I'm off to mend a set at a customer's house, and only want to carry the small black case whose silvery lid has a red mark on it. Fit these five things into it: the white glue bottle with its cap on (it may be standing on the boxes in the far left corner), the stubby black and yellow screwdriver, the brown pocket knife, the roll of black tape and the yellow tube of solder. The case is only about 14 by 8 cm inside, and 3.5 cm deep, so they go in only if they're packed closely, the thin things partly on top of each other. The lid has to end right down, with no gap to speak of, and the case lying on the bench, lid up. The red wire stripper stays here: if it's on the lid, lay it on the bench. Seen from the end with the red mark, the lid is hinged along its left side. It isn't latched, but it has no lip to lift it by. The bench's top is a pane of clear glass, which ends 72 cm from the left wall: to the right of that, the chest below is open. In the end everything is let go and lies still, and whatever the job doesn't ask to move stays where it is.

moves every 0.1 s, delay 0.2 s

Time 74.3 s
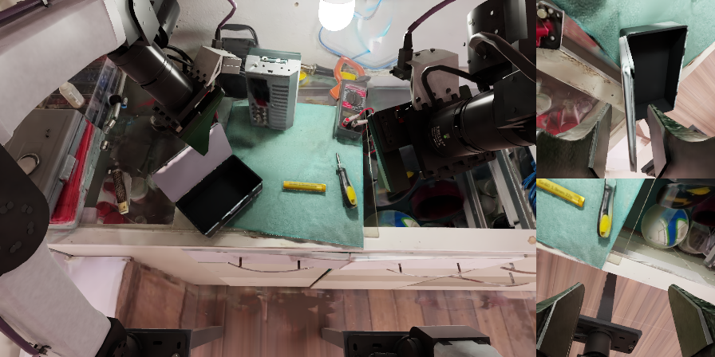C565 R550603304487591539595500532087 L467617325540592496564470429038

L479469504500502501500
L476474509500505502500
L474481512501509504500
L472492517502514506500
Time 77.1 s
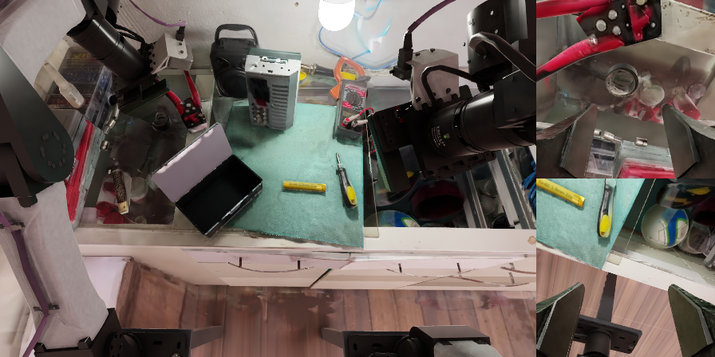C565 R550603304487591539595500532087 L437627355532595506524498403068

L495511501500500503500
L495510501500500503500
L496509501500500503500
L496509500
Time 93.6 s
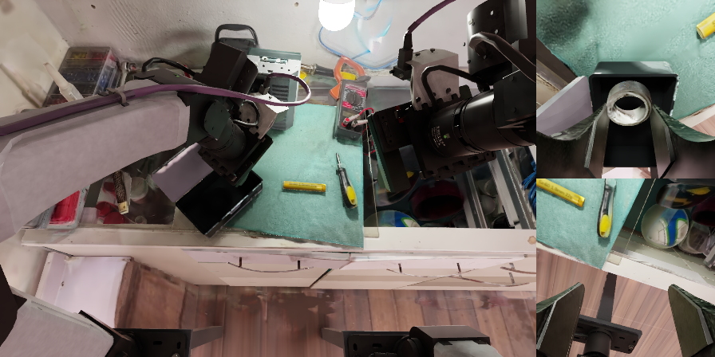C565 R550603304487591539595500532087 L482631319522595524572501430042

L502529497497500502490
L502530498497500502490
L500530496496500502490
L500500500500500500490
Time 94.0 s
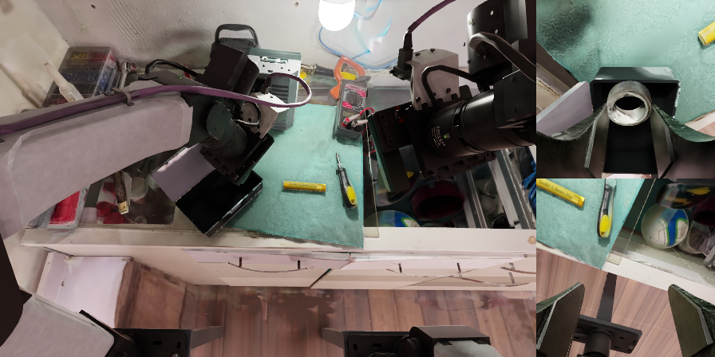C565 R550603304487591539595500532087 L482632320522594525572501430042

hold
hold
hold
hold
hold
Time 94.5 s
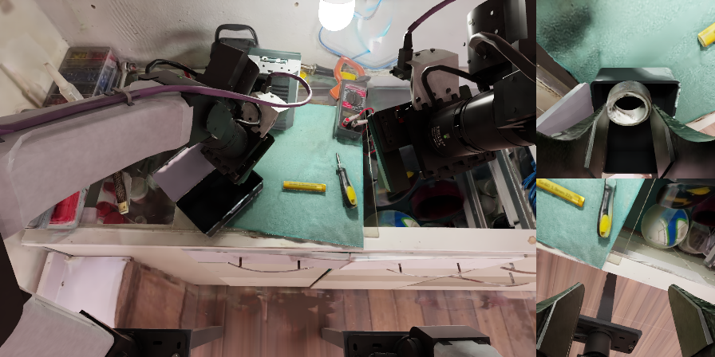C565 R550603304487591539595500532087 L483632320522594525572502430042

L498501498
L496501495498500501490
L496501494
L494500492
L493500491497499501490
L492500489497499501490
L492502488496499502490
L493506488496499502490
L493511489496499502490
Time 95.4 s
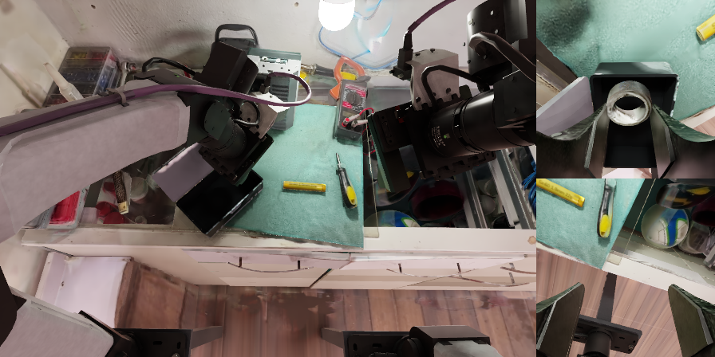C565 R550603304487591539595500532087 L482631319522594524571501430042

L494511490497499502490
L495514491497499501490
L495516492497499501490
L496516494
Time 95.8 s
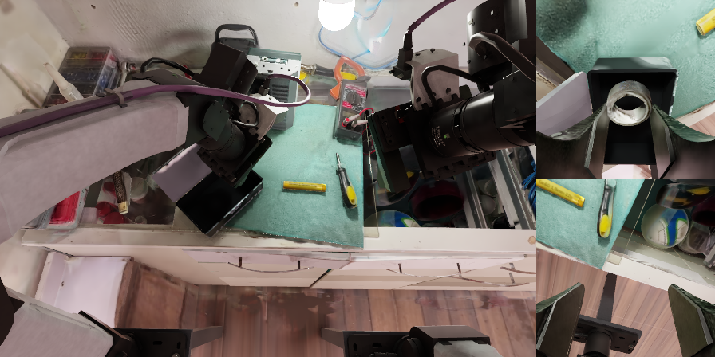C565 R550603304487591539595500532087 L481631317521595523571501430042

L498517496
L499518498
L499519498
L499521499
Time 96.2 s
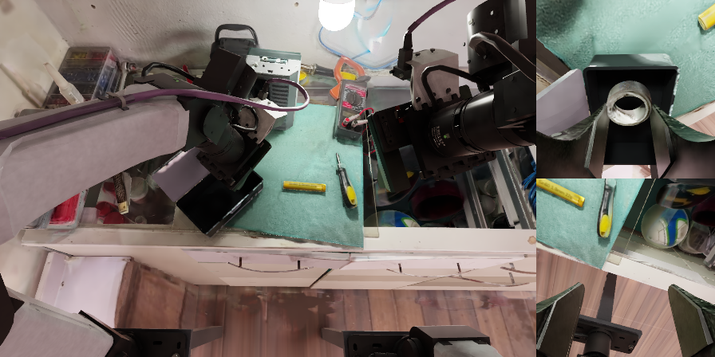C565 R550603304487591539595500532087 L481632317521595522571501430042

L500523499
L499522499
L499524498497499501490
L499525498497499501490
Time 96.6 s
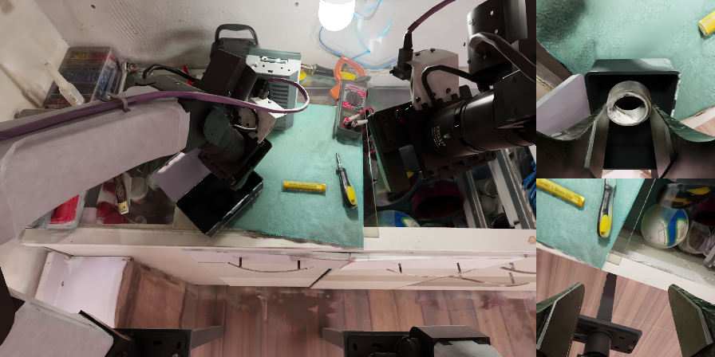C565 R550603304487591539595500532087 L481633318522595524571501430042

L501524499497499501490
L501524499497499502490
L501522499497499502490
L501520500497499501490
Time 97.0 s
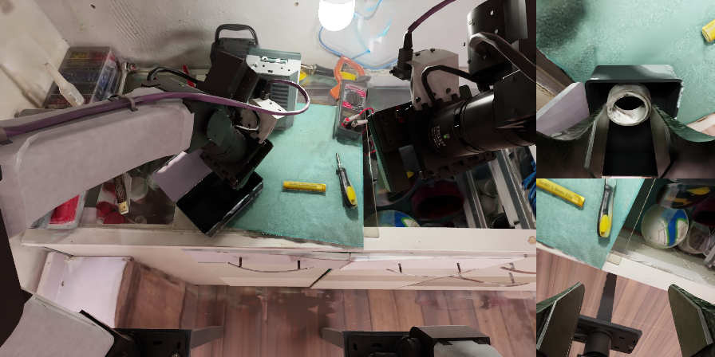C565 R550603304487591539595500532087 L482635318522595524571501430042

L502518500497499501490
L502516500
L502514500
L502512501
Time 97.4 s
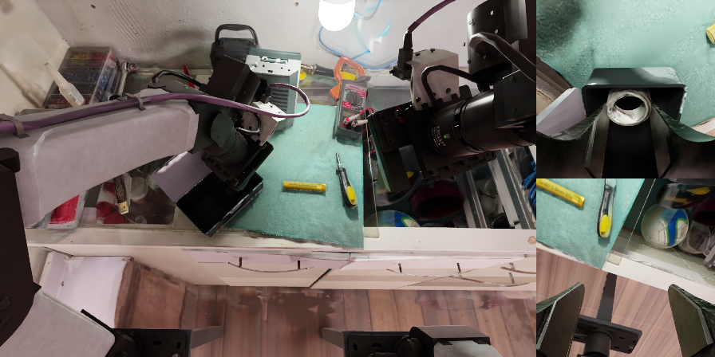C565 R550603304487591539595500532087 L482637318521595522571501430042

L502512501
L502510501
L502506501
L502502500
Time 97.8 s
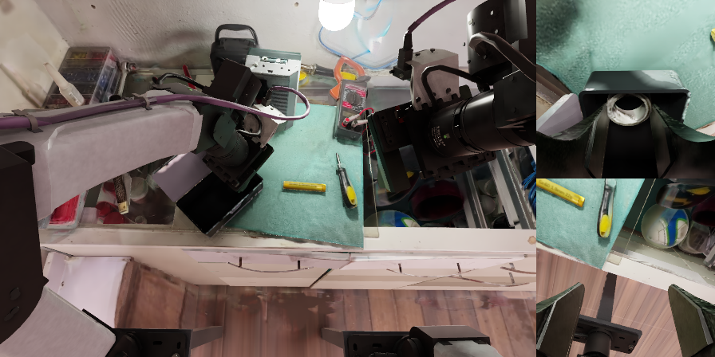C565 R550603304487591539595500532087 L482639318520596521571500430042

hold
hold
hold
L499501499
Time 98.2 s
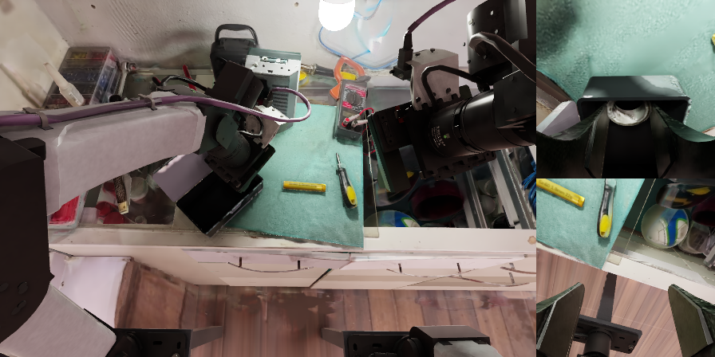C565 R550603304487591539595500532087 L482640319520596521571500430042

hold
L499501499
hold
L499501499
hold
hold
hold
L499501499
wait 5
L499501499500500500514
L499501499500500500509
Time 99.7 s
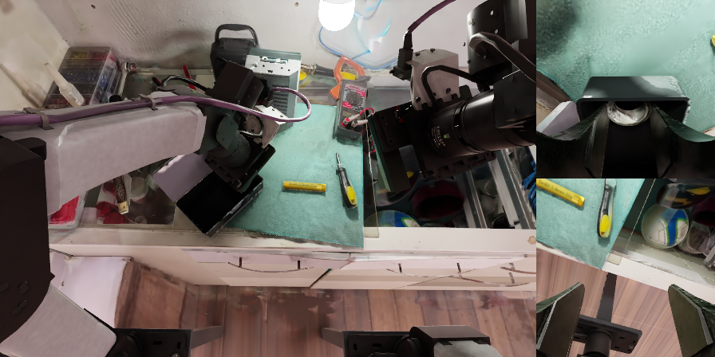C565 R550603304487591539595500532087 L482640319520596521572500430042

L499501499500500500507
hold
hold
hold
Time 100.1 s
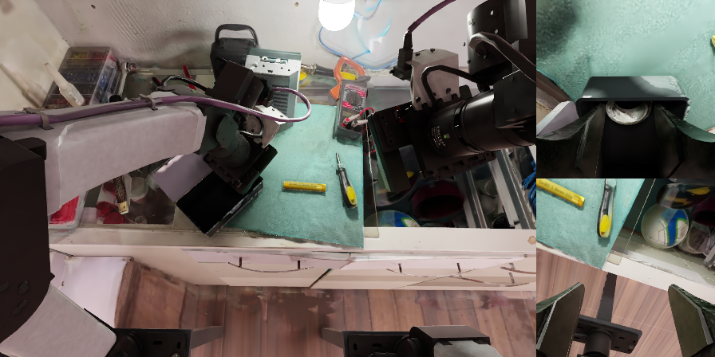C565 R550603304487591539595500532087 L482640319520596521572500430051

hold
hold
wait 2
R498501501500498500460 L500494500
R495503502500496500460 L499490499
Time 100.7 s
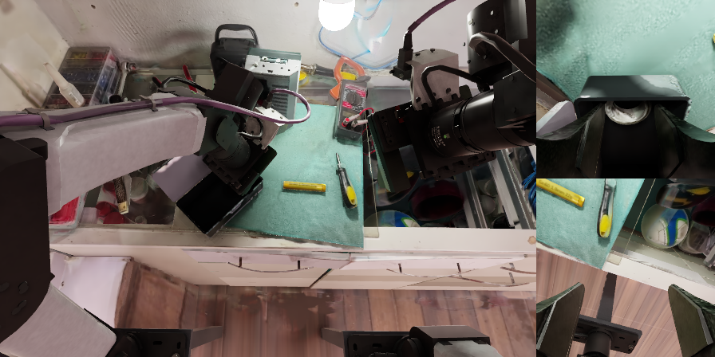C565 R550603304487591539595500532087 L482641318520596521572500430051

R489506504499491500471 L498479498
R484510505499486499494 L497467497
R477515508499480499500 L495453497502499499500
R473517510499477499500 L495440499504499498500
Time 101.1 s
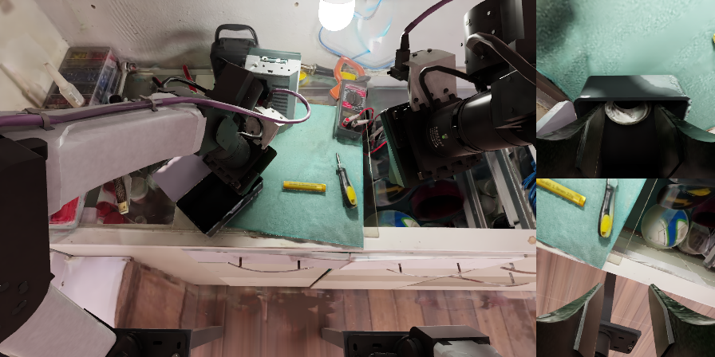C565 R549604304486592538594500535045 L482640318520596520572500430051

R478514509499481500500 L497447499504499498500
R477516508499480501500 L492449498505498496500
R475516508499478501500 L487452495506496495500
R477513507500481501500 L487459496505496495500
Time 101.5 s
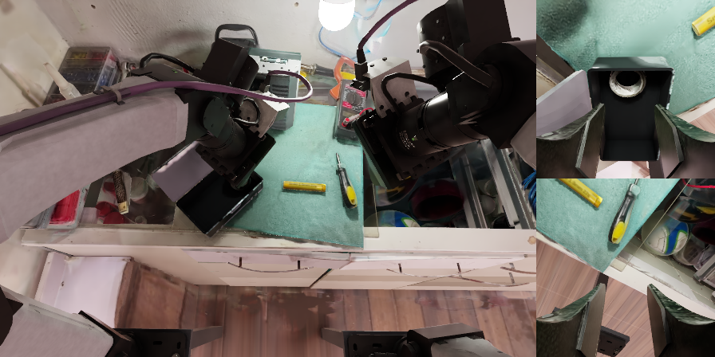C565 R542608306482593532586499552043 L482628318522595524572501430051

R475515508499480501500 L486455497509495492500
R474515509499478501500 L484456496512494489500
R477513508499481502500 L487464494509495490500
R475512509500480502500 L487461496512495488500
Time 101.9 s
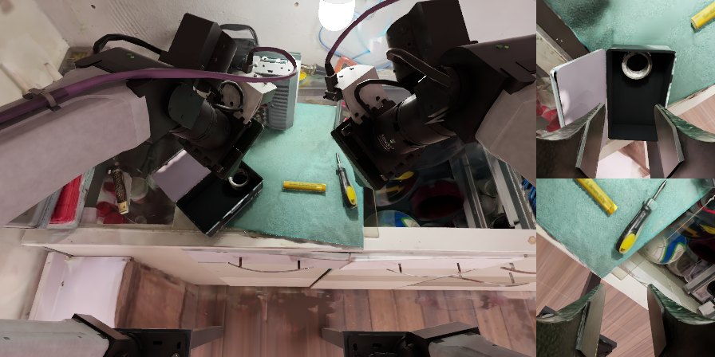C565 R537612308478594527575499566043 L477617318524592532575503434051

R473510512501478502500 L489459499514495486500
R475507511502481502500 L492468499512495488500
R472509512501479502500 L488463503515494486500
R471509513502477502500 L485463507518493485500
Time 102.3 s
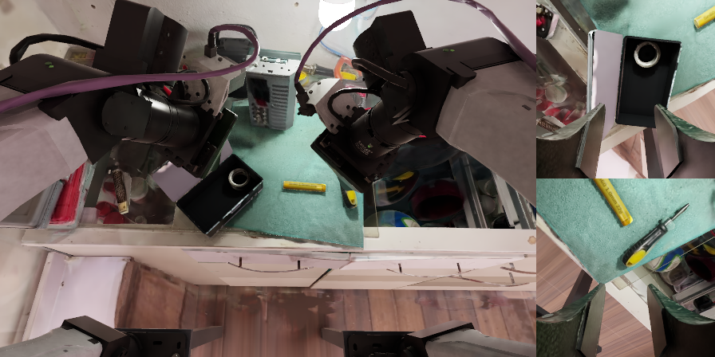C565 R531617309475595519561500579043 L471608316529585543580504440051

R467511514501475501500 L473467511519491485500
R466514513501474501500 L468468515522490485500
R473509510501479502500 L479473516519494488500
R476509509501481502500 L479479517518496489500
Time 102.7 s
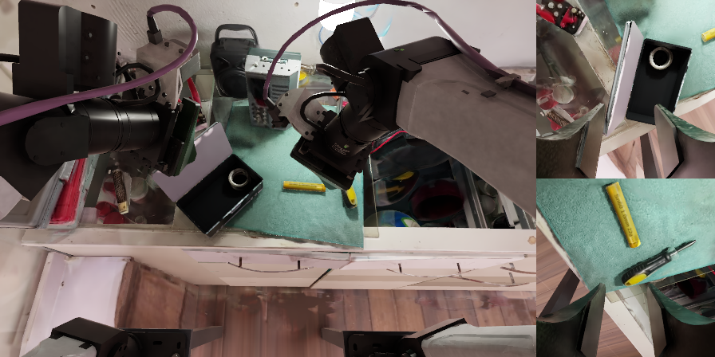C565 R524621311473595513543500590043 L462601316531575558586502450051

R477509509501482502500 L476480520519496490500
R476510509500482502500 L473481519520496491500
R478512507500484502500 L470478521522495493500
R481512506500486502500 L471475523524496494500
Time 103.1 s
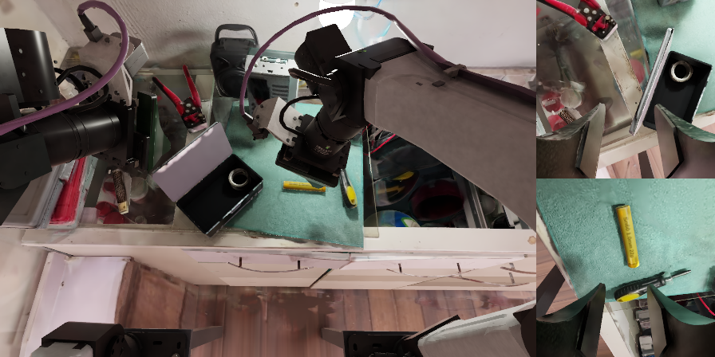C565 R518625313473596508527500596043 L451601319530566569592499461051

R483510505500488503500 L472474523524497495500
R485509505500491503500 L469474523524496496500
R487507504500493503500 L468473523525496497500
R489506504500495503500 L469473523524496498500
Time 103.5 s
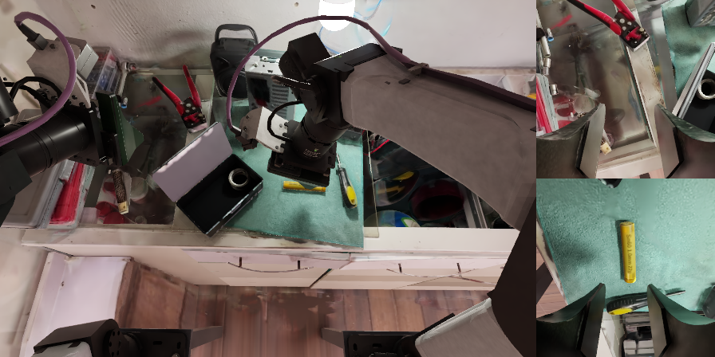C565 R515629314473596504516500599043 L439602323525555580596497472051

R490505502499496503500 L468476524522496499500
R491504501499497503500 L468480526519497499500
R491503501498497503500 L466484525517496499500
R492503500498497503500 L465486525515496500500
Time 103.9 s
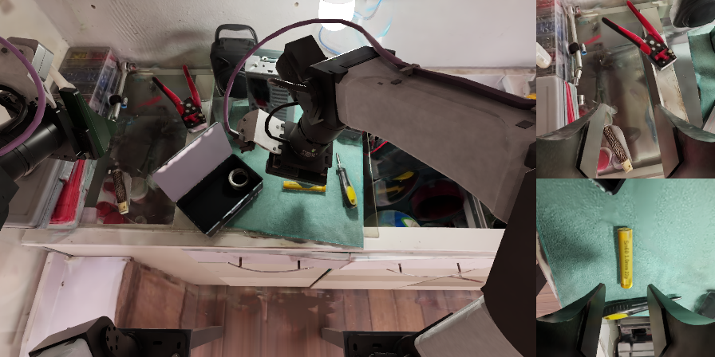C565 R514630315472596504513499599043 L427601328518542589598499481051

R492503500498497502500 L465487526514496501500
R492502500499498502500 L464488527513496501500
R493501500499498502500 L475484522512499502500
R495500500 L473481523512498503500
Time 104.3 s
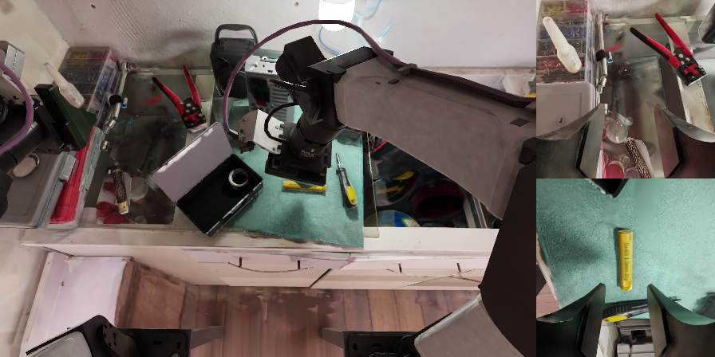C565 R513630315472596503512500599043 L413605335510536593600497491051

R497500501 L472477525512498504500
L468479526511498504500
L471478524511498504500
L476477521511499504500
